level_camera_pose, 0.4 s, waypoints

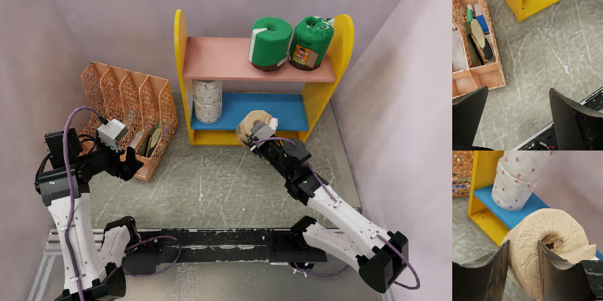R 102 654 465, -59 4 81, 72 -41 55, 32. L -267 648 363, 48 52 71, 84 -2 -55, 75. Camera 946, 3 86 52, 100 -3 0
R525663366441504581572459555032 L433662341548552571584498445075

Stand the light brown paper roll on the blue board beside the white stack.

R521665397441510580572460557000 L433662341548552571584498445076
